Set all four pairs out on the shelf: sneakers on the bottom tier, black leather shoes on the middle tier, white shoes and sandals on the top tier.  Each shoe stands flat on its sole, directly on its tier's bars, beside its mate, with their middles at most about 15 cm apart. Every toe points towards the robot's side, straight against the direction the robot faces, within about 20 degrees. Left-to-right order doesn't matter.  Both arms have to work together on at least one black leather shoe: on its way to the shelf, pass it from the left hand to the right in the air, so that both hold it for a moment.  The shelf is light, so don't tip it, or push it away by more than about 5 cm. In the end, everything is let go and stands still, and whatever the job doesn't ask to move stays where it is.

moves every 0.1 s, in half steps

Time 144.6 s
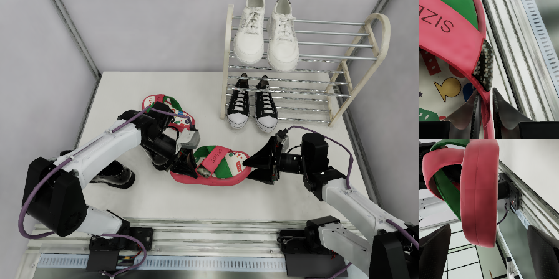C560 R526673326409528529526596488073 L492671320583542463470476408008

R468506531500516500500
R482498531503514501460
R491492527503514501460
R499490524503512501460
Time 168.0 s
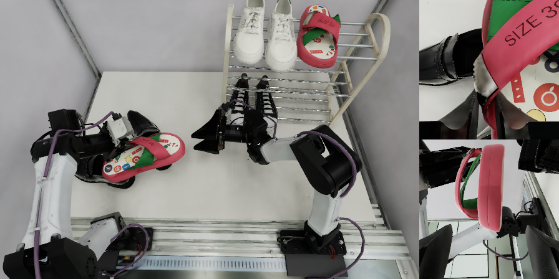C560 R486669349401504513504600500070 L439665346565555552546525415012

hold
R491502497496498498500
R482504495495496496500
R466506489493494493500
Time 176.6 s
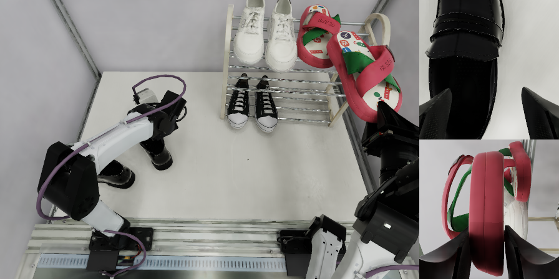C560 R594606331535496594497600505028 L451683368460571557583502556065

R544494488491528494490 L493500500
R544496490491528494490
R542496491492526496490
R538490496492522496490
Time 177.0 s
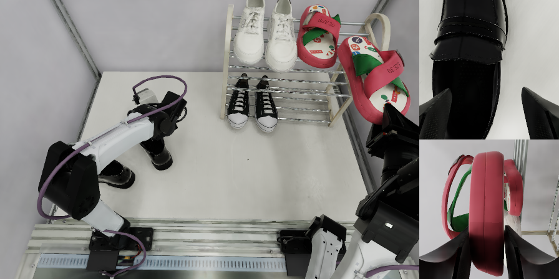C560 R598608330544500590498600501028 L450683368457570558582503557065

R533484500495520496490
R531478504497518495490
R527480501498516494490
R521480498500512493490
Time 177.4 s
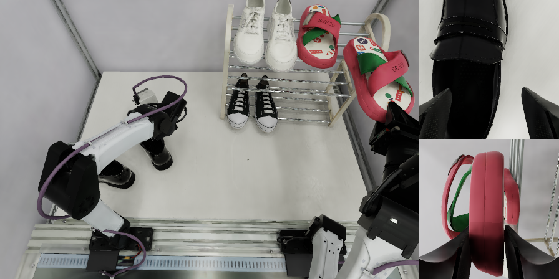C560 R601608332548503588497600498028 L450684368457570558582503557065

R517480493500512493490
R514478493503510493490
R513478494503510493490
R513478494503508493490
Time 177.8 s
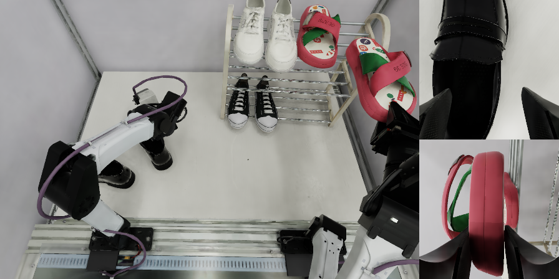C560 R602608332549503587498600498028 L450684368457570558582503557065

R510480493501508494490
R507486496
R503492498
R503500501
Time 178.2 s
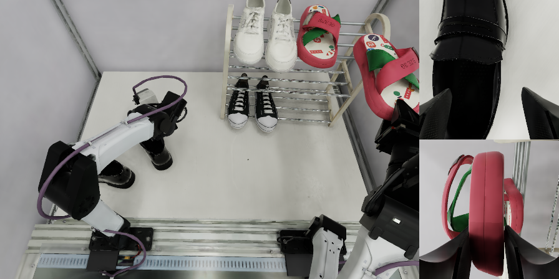C560 R603605331552501585500600499028 L450684368457570558582503557065

hold
hold
hold
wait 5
R501496504503498505490
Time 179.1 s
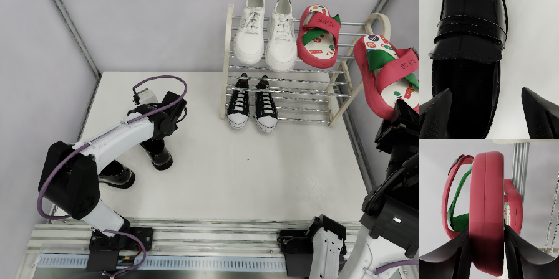C560 R603605331552501585500600498028 L450684368457570557582503557065

R502492511507500507490
R504488521508500509490
R506486532508502509490
R511482546509504506490 L501506502496500498500
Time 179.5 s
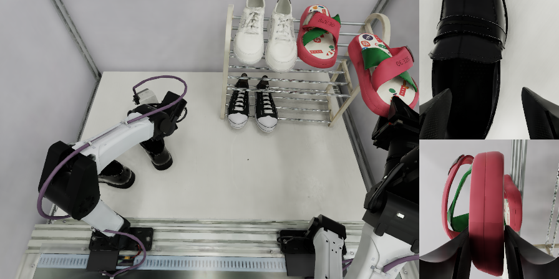C560 R602606334550503586498600497028 L450684368457570557582503557065

R515478555509508503490 L502512503492502496500
R517474570513512501490 L504522507485504491490
R520470578514514500490 L505530511480506487490
R522466555516514499490 L503528512482504490493
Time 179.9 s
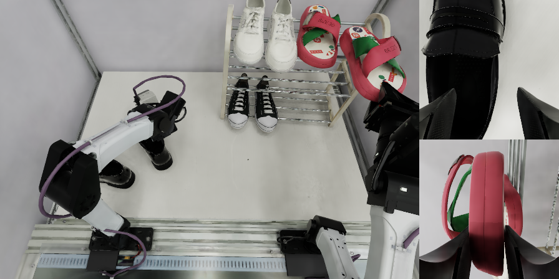C560 R602608345549507587496600495028 L451686368461574555583502555056

R525464553517514501490 L505528516481504489492
R522460555519514500490 L511526517482506488492
R516458561519510500490 L509524518481506486494
R511456567519508500490 L505532516481506489500
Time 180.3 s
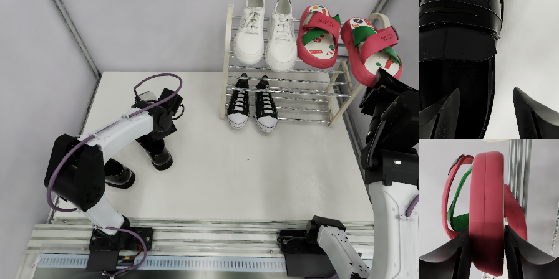C560 R604608358552507585497600494028 L452691369467581548584502554049

R513464575517506501490 L505536516482506488500
R515470569517506501490 L504538514485504491500
R516474571517506501490 L502544518489504490500
R517470566520504501490 L502550521493502493500
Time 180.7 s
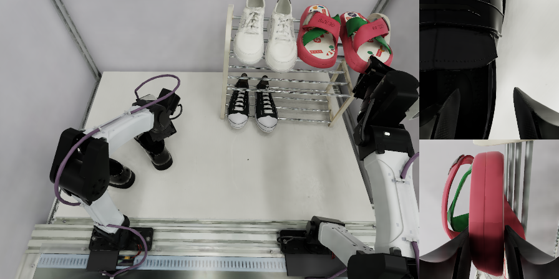C560 R606611373553509584496600492028 L452697369471586542585503553049

R516472549520504501490 L500552522497502495500
R513480530520504501490 L498556516
R509496511517504501490 L498542511496500498460
R507506503517504501490 L498526511499500498460
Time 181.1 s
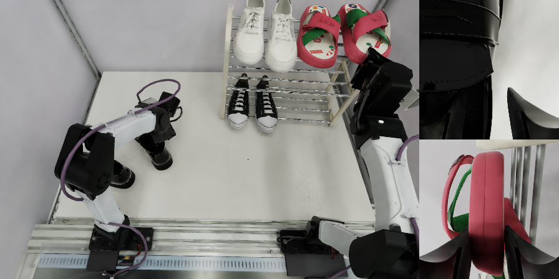C560 R608611379554505584497600496028 L452703370473587541585502552023

R506518501513502501490 L496514512499500498464
R504532499507502503490 L495510511500500500491
R503528498507502503490 L493510507498498501494
R505526497507502503490 L493512504
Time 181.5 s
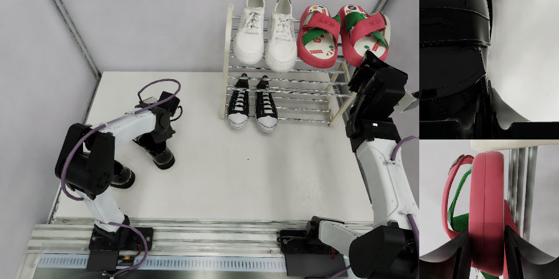C560 R608615380554503584497600498028 L453703371474587542587502550005

R504528495507502503490 L493512504
R504522495507502503490 L493512504
R503518493507502503490 L493512504
R503516493507502503490 L493512504
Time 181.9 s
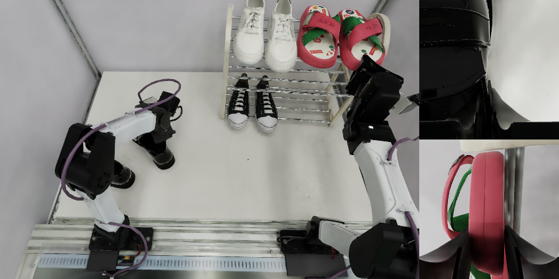C560 R608618380554503584497600498028 L453703371474587542587502550005

R502518492507502503490 L495510503
R503520491507502503490 L495510503
R503516491507502503490 L495510503
R503508491507502503490 L493510504
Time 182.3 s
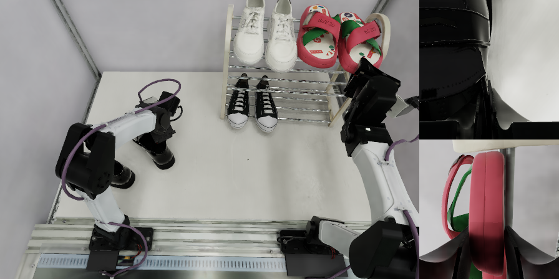C560 R608620380554503584497600498028 L453703371474587542587502550005

R502500489507502503490 L495510503
R502500489507502503490 L495510503
R502502489507502503490 L495510503
R502502489507502503490 L495510503
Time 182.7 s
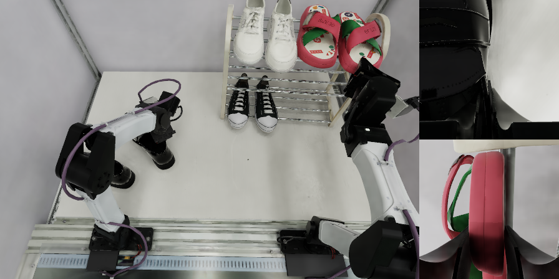C560 R608621380554503584497600499028 L453703371474587542587502550005

R501500490505502504490 L495510503
R502494492 L494510502
R500492493 L495510503
R499496496 L495510503
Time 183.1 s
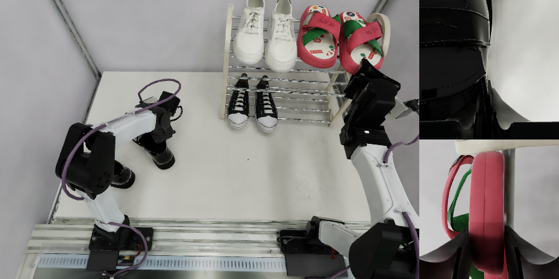C560 R608620379555502584496600501028 L453703371474587542587502550005

L495510503
L495510503
L495510503
R501504502 L494510502
R501504502 L495510503
R501504502 L494510502
R500504500 L493510504
R501504502 L495510503
L495510503
L495510503
R503508501498500497540 L489504505499492498496
R507514500496500498540 L486496507498490497496
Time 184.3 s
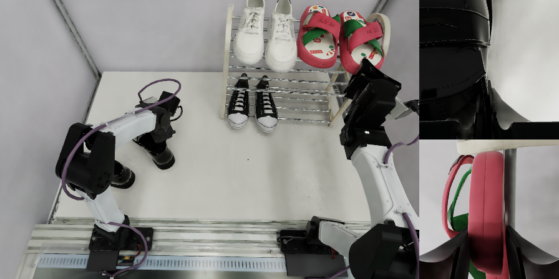C560 R608620379555501584496600502047 L453703371474587542587502550005

R506512501498500497540 L487474506496490498496
R504518502493498497507 L487454506495490496496
R502522503492498498500 L492436496491500497497
R502526503489500498500 L497422485492512498497
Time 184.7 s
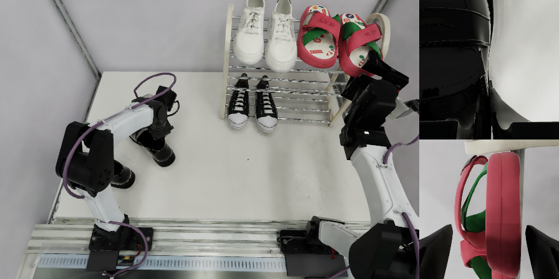C560 R608618379555498583496600505070 L452700373475589538584501553005

R501526490489500498500 L510420475494528499497
R500526478489500498500 L519416471502544499497
R496524454489498498500 L523412470508554497497
R495522438489500498500 L525408472515560497497
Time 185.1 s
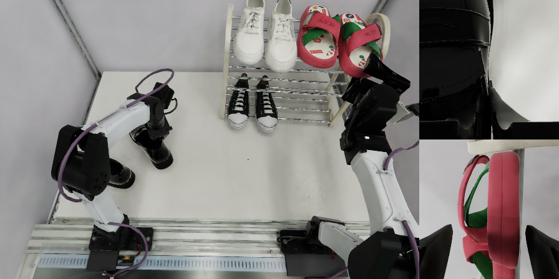C560 R608618376555497583496600506070 L453696369482592533590502544005

R479530439486490497500 L526418466516564499497
R462542449483478497500 L530432461516568502497
R440556470480464494500 L532440465517568501497
R424568486477454494500 L532440469519568500497
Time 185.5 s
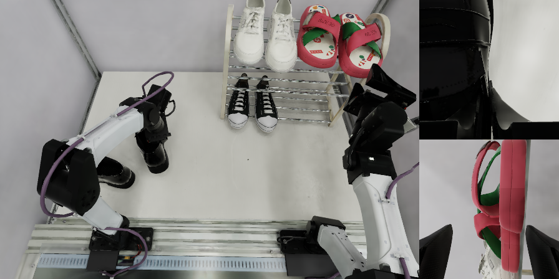C560 R605616365551493586497600509070 L455690362493593537598500520005

R411570496476446492506 L533436474524568496497
R403570499476440489506 L533434478526568495497
R400568497478438488506 L535434477527570494497
R397566493481438489500 L537436476529570493497
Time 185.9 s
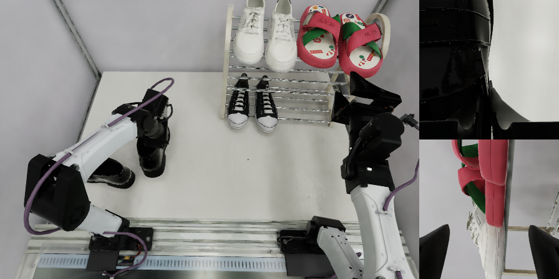C560 R591622363525496597499600505076 L458687355507592539599497490005

R398566490481438489500 L536438474531570492497
R398566490481438489500 L536440471529570490497
R397566489481436489505 L535440472531568489497
R399568488481436489505 L535440472531570489497
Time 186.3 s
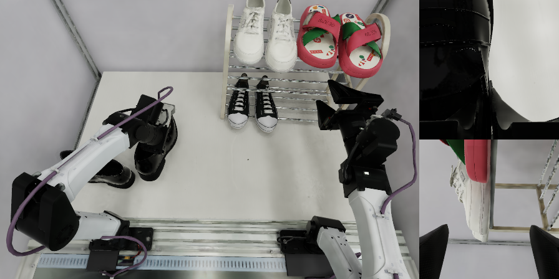C560 R579627361499499600503600501079 L459684348520590539593495464005

R399570485482436488506 L532444469529570490497
R399572485482436488500 L531446467529570490497
R400570482483434489500 L531448463528572489497
R404568482485434488500 L527452458527572490497
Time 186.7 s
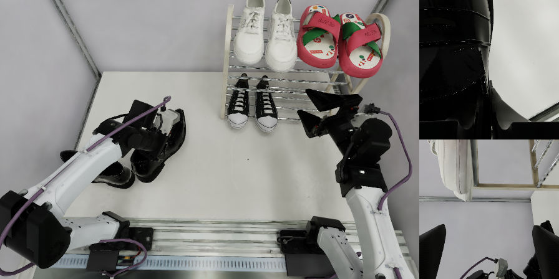C560 R566634359471504596507600497083 L461681342532587536580495440005

R408564479488436489500 L526452456527572490497
R409560474491436489500 L525452457526572488497
R409558471492436491500 L522454457527572487497
R413556466492436491500 L521456455526572485497
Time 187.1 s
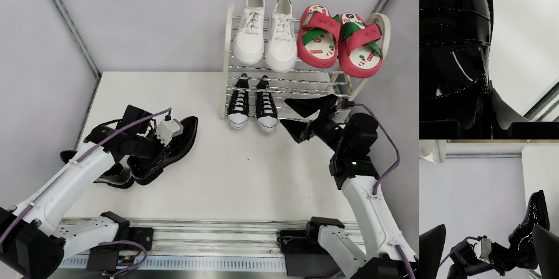C560 R554642357446511584511599494083 L462678335543586529560496420005

R416556467495436492500 L519458452526574485497
R419558465493436493500 L516460451525572484497
R421556463496436493500 L514462452525572484497
R423554460496436493500 L515464450524570482497
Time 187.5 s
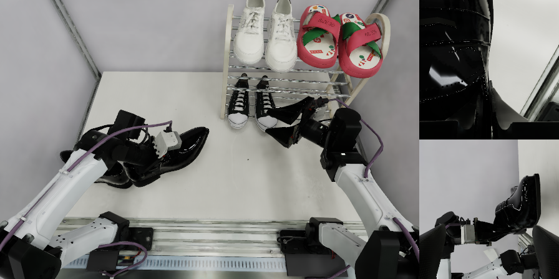C560 R542650354426516565515599493083 L460677328551584519537499407005

R425548458499436496500 L516464451524566482497
R428542456501436497500 L518466455523560480497
R450522468504452499500 L522468469518546481497
R454514470506456501500 L522470476517538479497
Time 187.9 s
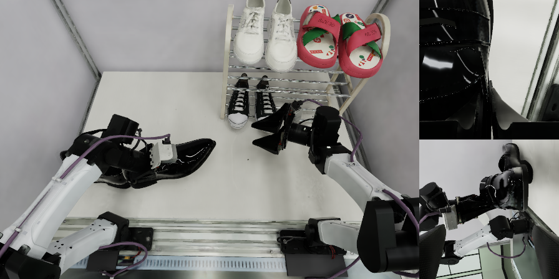C560 R533659349412519544517598493083 L459676322555583512518502402005

R459508474507458503500 L524470482516534480497
R457508475506460501500 L525470484516530480497
R464512478504462502500 L526470485516526480497
R471508478504468502500 L528468489513522480497
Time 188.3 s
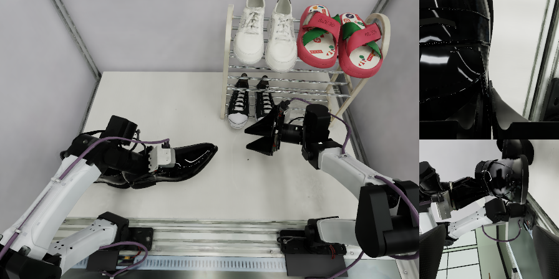C560 R528661346407518531518598496083 L458676321556582509512502401005

R476506482502472503500 L528470491513518480497
R477506484501474502500 L529470493511516481497
R482502488501478502500 L528470496511516481497
R482502488501480502500 L528470496511516481497
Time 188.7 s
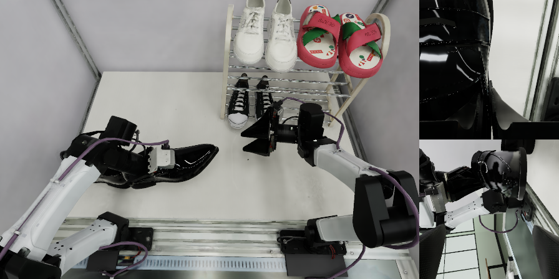C560 R525663345404517523517598499083 L459676320557582508510503401005

R484504487499480503500 L528472496511514481497
R483508485497480502500 L524476496509510485497
R485506488498482501500 L519482500507506488497
R489500490499484503500 L512488504503504493497
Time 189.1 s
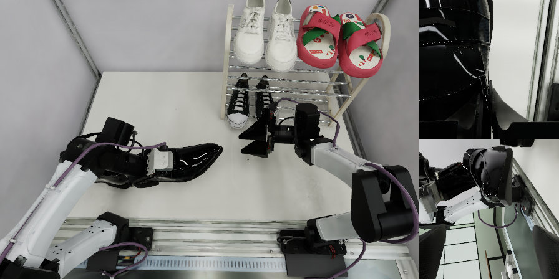C560 R524664344403517518517599499083 L461673319563577509506506400005

R493496493501488502500 L509494506
R494496494498490501500 L505496508
R494496494498490501500 L503496508
R494496494498490501500 L502496506
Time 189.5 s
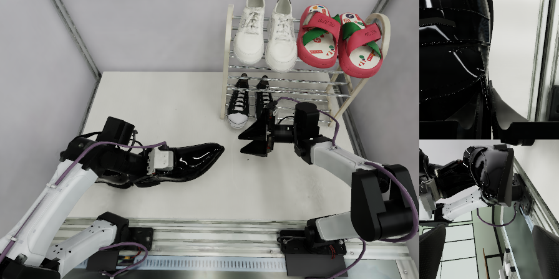C560 R523664344403516516517599501083 L462673320564577508505506400005

R496498493497492502500 L501496504
R497504492494494502500 L501496504
R498504494493496500500 L499496503
R499504496
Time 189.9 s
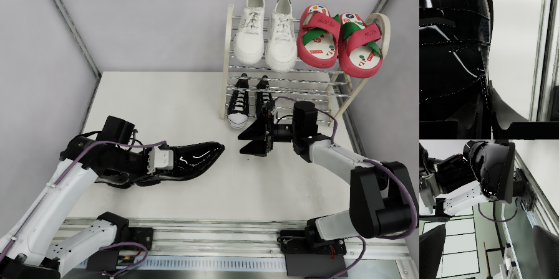C560 R523663343402516513516599501083 L462672320564576508505507400005

hold
hold
hold
hold
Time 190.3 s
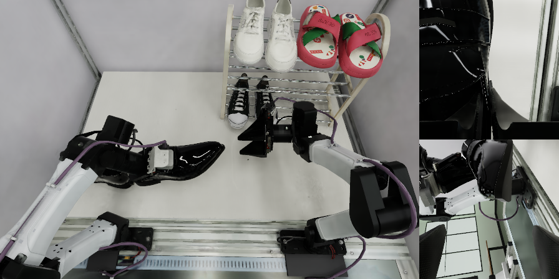C560 R523664342402516512516599499083 L462672320564576509505507400005

hold
R488500503503498501500
R476500504503494498500
R457504504503490498500
R444508506505490497500
R437514503504492495500
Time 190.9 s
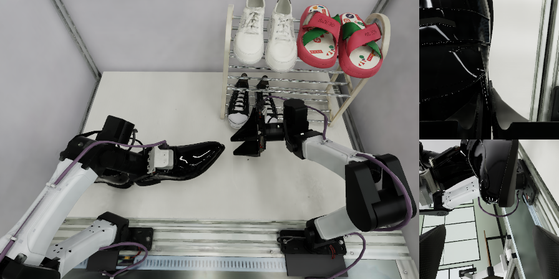C560 R516664341401517504517599501083 L462672320564576509505507400005

R436516504504496495500
R437512506505502497500
R438510507504508499500
R439508509504510499500
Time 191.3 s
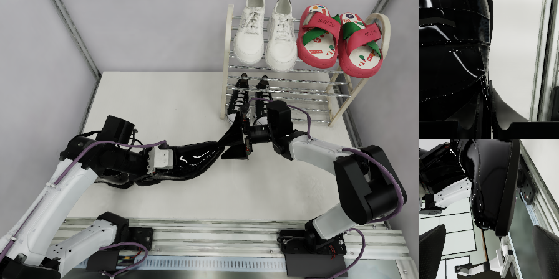C560 R506667339402518499518598503083 L462672320564576509505507400005

R439508509503512501500
R448510512501512502500
R455508515501512502500
R472504519501514502460
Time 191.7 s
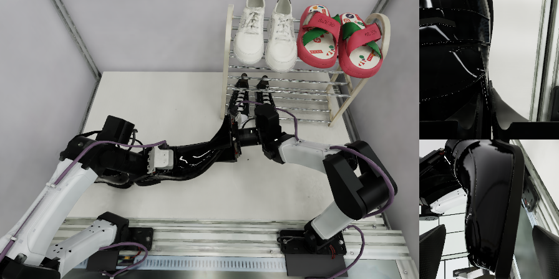C560 R498669337402519499519598503083 L462672320564576509505507400005

R484498520501512502460
R493494519504512502460
R497494517504510502460
R497494517504510502460
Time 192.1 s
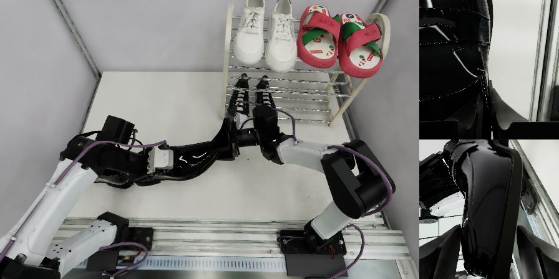C560 R497669338402519500519598503052 L462672320564577509505507400005

R497494517504510502460
R495494515502508503490
R497496514501508502490
R498496511500508500490 L502504496499500498532
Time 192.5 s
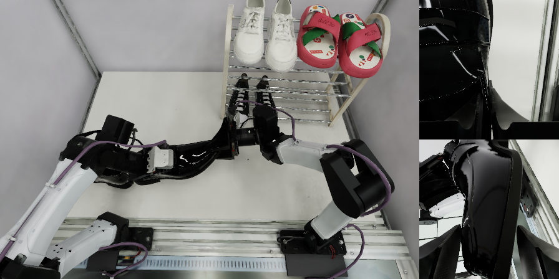C560 R496669339402518502518598504052 L462672321563577510505509401006

R500496507498506501490 L503504493496500498532
R501496504 L502504492496500498527
R503494493502496503460 L497510492494500502500
R503494491504494502460 L497512488492500503500
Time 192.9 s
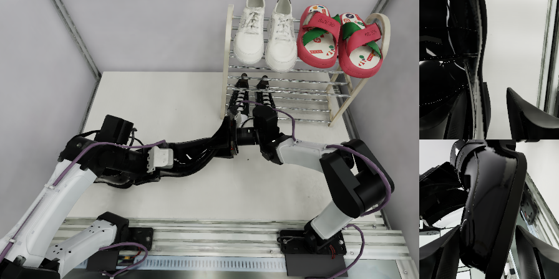C560 R496669341402520506520598501049 L462671322565575511505511401035

R503494491504494502460 L495512489492500503500
R502494492504494502490 L495512489492498503500
R502494492504494502490 L492500488492498505500
R502494492504494502490 L488488489492498510500
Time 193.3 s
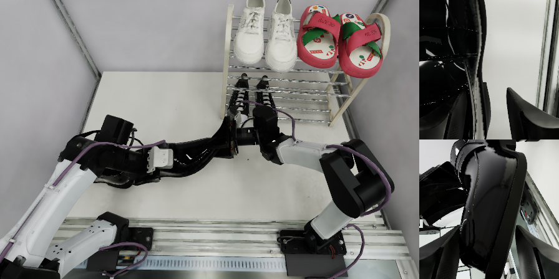C560 R496669341402519506519598501049 L462670321565575510505510401035

R502494492504496502490 L480468492492498517500
R501496494 L475446495497496524500
L464442504499488527500
L454450506499478532500
